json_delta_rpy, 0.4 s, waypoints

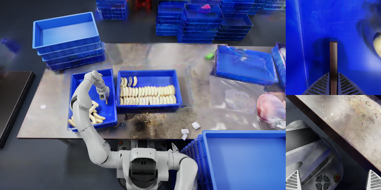R 139 -200 20, 56 26 -79, 67 -70 24, 119. L 591 349 68, 14 2 -99, -15 99 0, 12. Camera -123 16 1330, 51 -1 -86, 2 -100 2

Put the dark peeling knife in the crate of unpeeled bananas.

{"right": {"rotation": {"roll": -0.1, "pitch": 0.0, "yaw": -0.1}}, "left": {"position": {"x": 0.6, "y": -0.1, "z": -19.3}, "rotation": {"roll": 0.0, "pitch": 0.0, "yaw": -0.1}, "grip": 0.05}}
